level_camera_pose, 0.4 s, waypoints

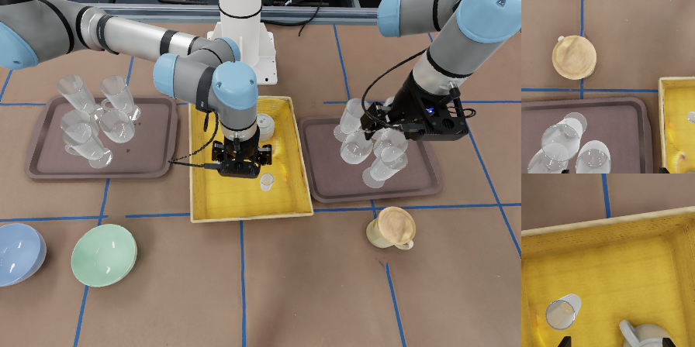R -14 695 342, -1 100 0, -100 -1 5, 88. L 304 526 341, 0 100 0, -100 0 -5, 87. Camera 809, 5 91 42, 100 -5 0
R497674336499600500400499505088 L576632335500600500400500495087

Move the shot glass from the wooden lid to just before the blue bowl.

R513676331500600500400500495088 L576631335500600500400500495088
